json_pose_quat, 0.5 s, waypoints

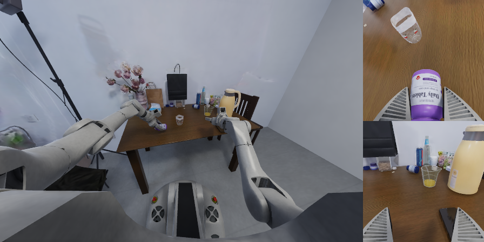R 522 -247 157, 92 -2 -39, -2 -100 1, 119. L 530 208 68, 51 -36 -78, -84 -39 -37, 60. Base. Camera -239 26 575, 86 0 -50, 0 -100 0
{"right": {"position": [0.522, -0.247, 0.157], "rotation": [0.009, 0.834, -0.008, 0.551], "gripper": 0.119}, "left": {"position": [0.530, 0.208, 0.068], "rotation": [0.001, -0.766, 0.551, -0.331], "gripper": 0.060}, "base": [0.000, 0.000, 0.000]}

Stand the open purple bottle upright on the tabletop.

{"right": {"gripper": 0.120}, "left": {"position": [0.540, 0.182, 0.097], "rotation": [0.131, -0.611, 0.740, -0.249], "gripper": 0.053}, "base": [0.000, 0.000, 0.001]}
